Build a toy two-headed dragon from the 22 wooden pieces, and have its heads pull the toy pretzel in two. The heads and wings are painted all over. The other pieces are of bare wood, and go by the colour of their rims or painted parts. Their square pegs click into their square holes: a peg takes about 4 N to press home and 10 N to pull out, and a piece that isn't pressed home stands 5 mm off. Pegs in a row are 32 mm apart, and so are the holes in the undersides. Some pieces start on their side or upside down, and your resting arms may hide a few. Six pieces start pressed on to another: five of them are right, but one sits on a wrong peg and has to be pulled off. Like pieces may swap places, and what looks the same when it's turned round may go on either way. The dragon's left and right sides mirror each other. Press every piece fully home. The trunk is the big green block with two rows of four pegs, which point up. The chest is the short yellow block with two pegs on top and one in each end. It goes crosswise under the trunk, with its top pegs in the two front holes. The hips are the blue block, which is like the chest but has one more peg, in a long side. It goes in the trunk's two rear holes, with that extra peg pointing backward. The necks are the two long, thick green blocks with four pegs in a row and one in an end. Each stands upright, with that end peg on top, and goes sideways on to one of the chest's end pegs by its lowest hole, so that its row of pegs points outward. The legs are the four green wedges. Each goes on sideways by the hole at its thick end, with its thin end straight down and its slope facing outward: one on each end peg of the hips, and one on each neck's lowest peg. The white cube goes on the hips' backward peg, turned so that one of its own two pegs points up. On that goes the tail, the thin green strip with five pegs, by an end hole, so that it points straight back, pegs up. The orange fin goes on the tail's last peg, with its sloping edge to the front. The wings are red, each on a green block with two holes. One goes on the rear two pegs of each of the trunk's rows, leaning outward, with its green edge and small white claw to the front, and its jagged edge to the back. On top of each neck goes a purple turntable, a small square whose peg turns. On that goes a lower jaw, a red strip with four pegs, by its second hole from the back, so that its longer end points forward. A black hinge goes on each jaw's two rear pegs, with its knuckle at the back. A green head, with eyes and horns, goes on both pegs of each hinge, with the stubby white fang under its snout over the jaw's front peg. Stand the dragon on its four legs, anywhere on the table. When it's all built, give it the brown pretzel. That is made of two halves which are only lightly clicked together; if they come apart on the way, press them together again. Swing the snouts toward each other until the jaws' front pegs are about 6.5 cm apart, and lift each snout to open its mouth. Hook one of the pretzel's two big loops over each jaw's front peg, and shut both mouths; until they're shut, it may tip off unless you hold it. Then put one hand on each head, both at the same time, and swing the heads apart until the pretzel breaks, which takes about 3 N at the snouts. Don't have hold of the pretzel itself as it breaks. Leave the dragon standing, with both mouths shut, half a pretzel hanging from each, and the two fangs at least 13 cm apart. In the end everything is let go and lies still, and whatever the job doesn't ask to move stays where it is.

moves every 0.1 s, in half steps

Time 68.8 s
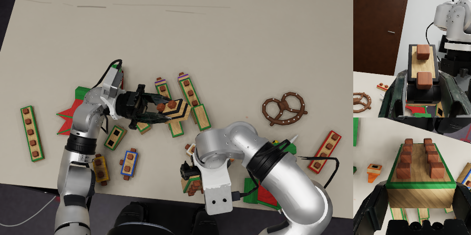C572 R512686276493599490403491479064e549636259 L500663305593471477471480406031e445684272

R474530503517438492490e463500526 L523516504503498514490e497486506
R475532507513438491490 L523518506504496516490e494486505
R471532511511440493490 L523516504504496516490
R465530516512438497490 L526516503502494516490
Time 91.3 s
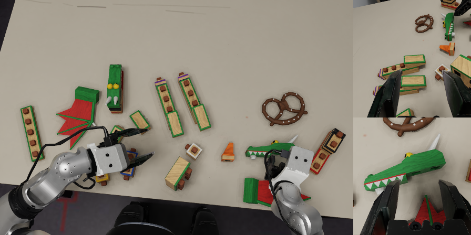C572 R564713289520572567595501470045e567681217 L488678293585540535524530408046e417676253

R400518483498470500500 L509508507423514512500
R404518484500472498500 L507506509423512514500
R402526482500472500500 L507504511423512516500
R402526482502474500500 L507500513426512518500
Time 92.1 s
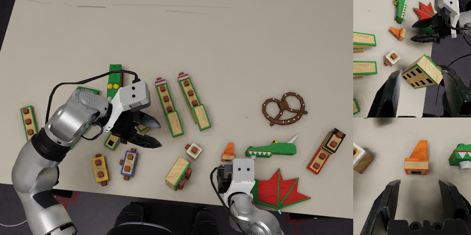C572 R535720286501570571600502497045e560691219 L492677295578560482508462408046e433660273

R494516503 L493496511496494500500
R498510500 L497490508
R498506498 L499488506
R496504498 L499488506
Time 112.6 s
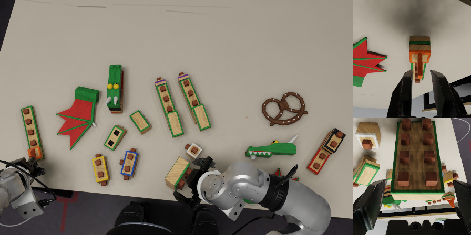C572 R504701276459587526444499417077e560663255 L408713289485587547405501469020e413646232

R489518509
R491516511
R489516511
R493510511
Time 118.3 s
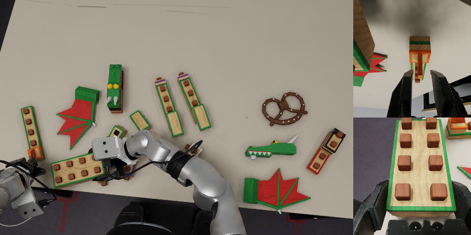C572 R446713285417552479476501597064e517678267 L408713289485587547405501469020e413646232

R496492496
R494492497
R496494496
R498496498
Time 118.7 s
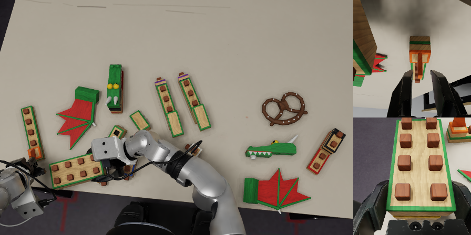C572 R445713285416550478475501597064e517678267 L408713289485587547405501469020e413646232

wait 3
R498502498498500500490
R498504496496500500490
R500510498
R500514500
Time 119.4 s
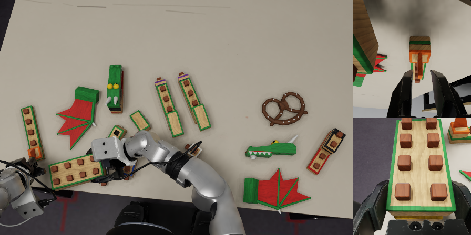C572 R445713284416549477475502597064e517679267 L408713289485587547405501469020e413646232

R500512500
R502510502
R502508502
R502508502
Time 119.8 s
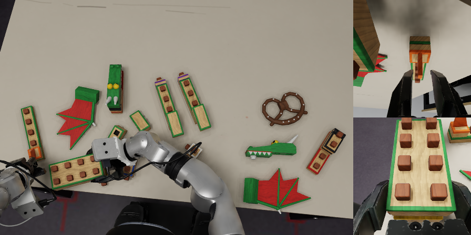C572 R445714284416549477475502597064e516679266 L408713289485587547405501469020e413646232

R502508500
R502508500
R502510500
R502510500
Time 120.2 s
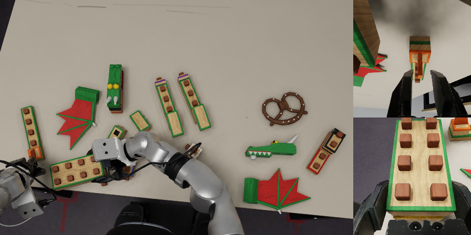C572 R445715284416549477475502597064e516679266 L408713289485587547405501469020e413646232

R502508500
R500508500
R500510500
R502508500
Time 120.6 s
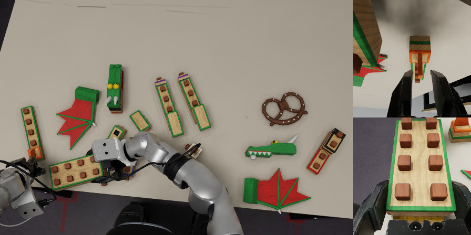C572 R445715284415548477474501597064e515680266 L408713289485587547405501469020e413646232

R504508502
R504508500
R504508500
R504508500
R504508500
R504508500
R504508500
R504502500
R504498502498502496490
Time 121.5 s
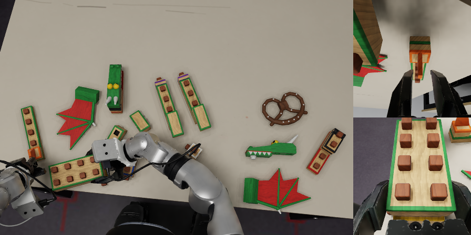C572 R445715284415548477474501597064e515680266 L408713289485587547405501469020e413646232

R506494501
R504490504498504496490
R504494504
R496490500
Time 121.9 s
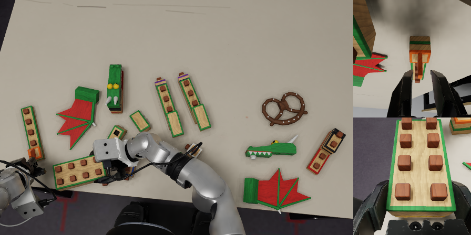C572 R446716284417552478476504597064e517680266 L408713289485587547405501469020e413646232

R494490501
R494490501
R494492503
R494492503
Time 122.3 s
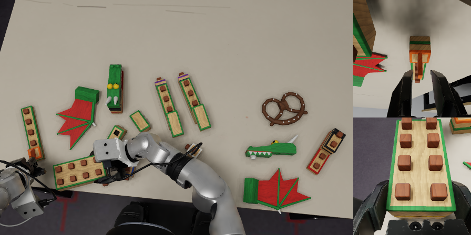C572 R446716284417552478477504597064e517680266 L408713289485587547405501469020e413646232

R494494503
R494494501
R494496501
R496498500
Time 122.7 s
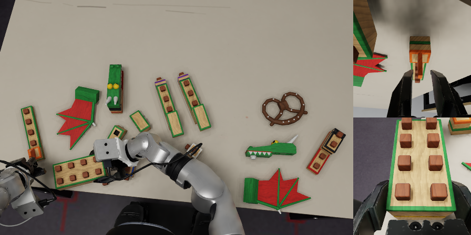C572 R446717284417551478477504597064e516680266 L408713289485587547405501469020e413646232

R496498500
R496496500
R496496500
R496496500
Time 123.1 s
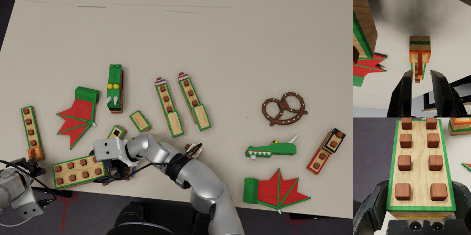C572 R446717284416550478477503597064e516680266 L408713289485587547405501469020e413646232

R496496500
R498496500
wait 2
R504510500500500496490
R510524501499502492490
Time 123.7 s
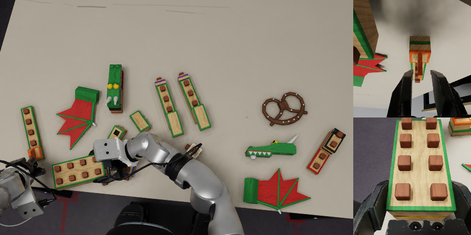C572 R446717284416550478476503597064e516680266 L408713289485587547405501469020e413646232

R516536502499504488490
R521546504500504484490
R518542502499504486490
R516536502499504488490
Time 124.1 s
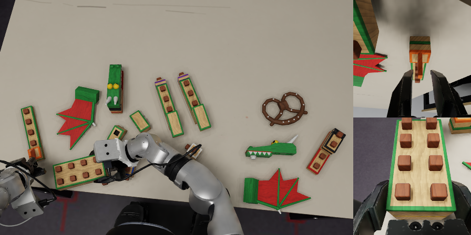C572 R446718285417551478476502597064e515680265 L408713289485587547405501469020e413646232

R518536502497504486490
R518536502497504486490
R518534502497504486490
R508514499497504494490
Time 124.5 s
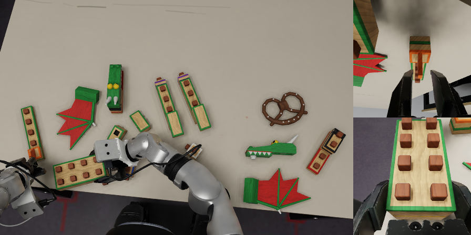C572 R446718285417551478475502597064e515680265 L408713289485587547405501469020e413646232

R496496498498502502490
R496496498
hold
hold
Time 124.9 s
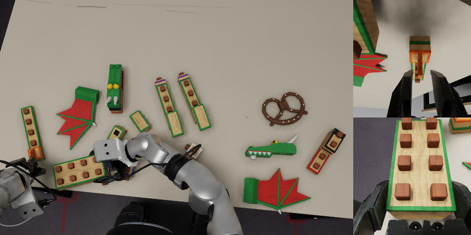C572 R446718285417551478476503597064e515680265 L408713289485587547405501469020e413646232

R502504498
R502504498
hold
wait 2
R502498500
